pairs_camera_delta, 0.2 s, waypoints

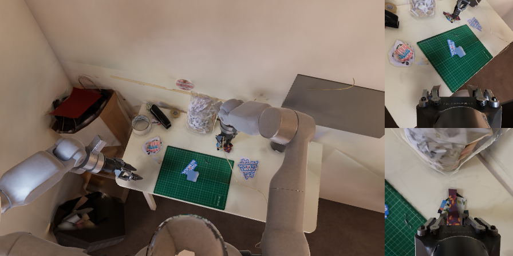R 139 73 1460, -1 44 90, 85 -47 24, 26. L -210 176 1280, 63 31 71, 53 49 -69, 55. Camera 1362, 1 -44 -90

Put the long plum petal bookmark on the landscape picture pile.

R: position x=+0 y=+0 z=+0 grip=+13 | L: position x=+0 y=+0 z=+0 grip=+1
